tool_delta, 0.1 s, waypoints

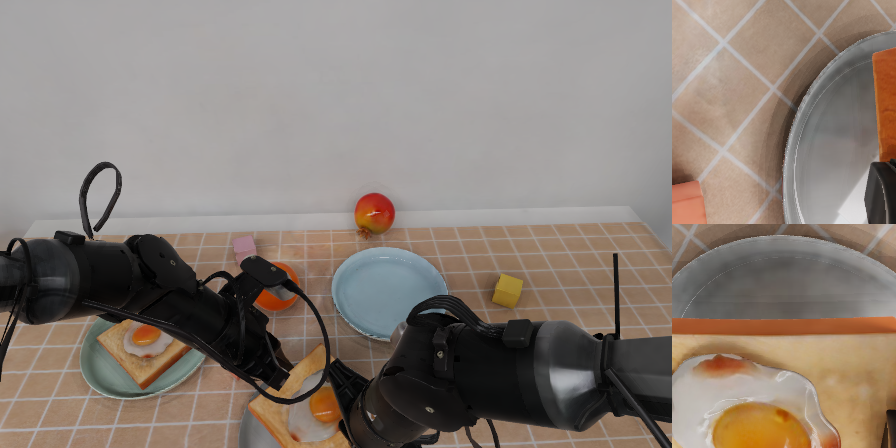R 32 484 173, -16 98 13, 66 20 -72, 0. L -61 472 250, 52 85 4, 62 -34 -71, 0. Camera 544, 0 68 73, 100 -1 0

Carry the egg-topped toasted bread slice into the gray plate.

R490480490511498501500 L483522502493496500500
